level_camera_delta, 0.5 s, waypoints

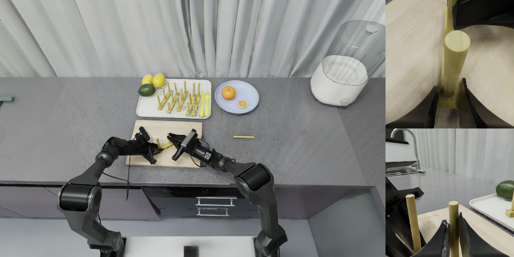R -115 854 530, -85 -1 53, 53 0 85, 8. L -173 908 503, 59 71 37, 53 0 -85, 18. Camera 942, -2 83 56, 100 3 0

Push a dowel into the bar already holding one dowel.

R500502501499500499526 L504502496500503500482
